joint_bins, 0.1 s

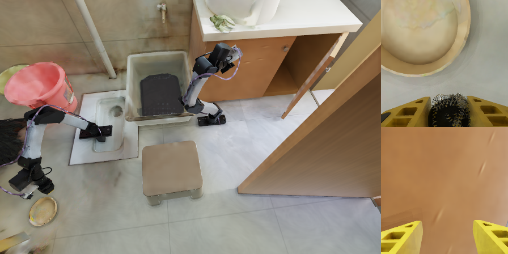R joints -64 47 113 -90 -22 27, 95 -454 479, 71 -60 -37, -69 -48 -54, 46. L joints 151 110 73 -33 1 6, -370 608 56, -30 18 -94, 58 82 -3, 32. Camera -695 -140 1164, 50 -8 -86, -12 -99 2

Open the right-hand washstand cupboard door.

136 128 128 128 131 128 120 129 133 132 130 128 126 73
